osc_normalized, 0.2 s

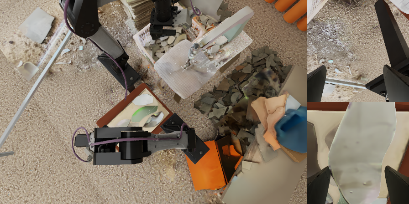R -265 24 -127, -10 3 -99, -5 100 3, 65. L 209 198 132, 6 -9 -99, -75 -66 1, 68. Camera -91 -108 747, 12 13 -98, 74 -68 0

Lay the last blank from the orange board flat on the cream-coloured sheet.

[0.119, 0.108, -0.084, 0.000, 0.000, 0.000, 0.46, 0.000, 0.000, 0.000, 0.000, 0.000, 0.000, -0.55]
